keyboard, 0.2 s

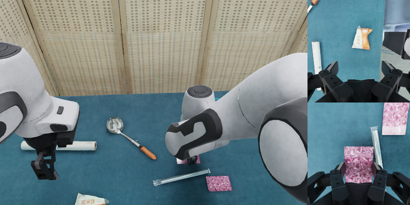R 125 769 480, 0 100 0, 3 0 -100, 53. L -249 530 317, -1 100 0, 4 0 -100, 85. Camera 835, -1 71 70, 100 1 0

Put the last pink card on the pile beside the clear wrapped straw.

R> d22 r5 s16 x10
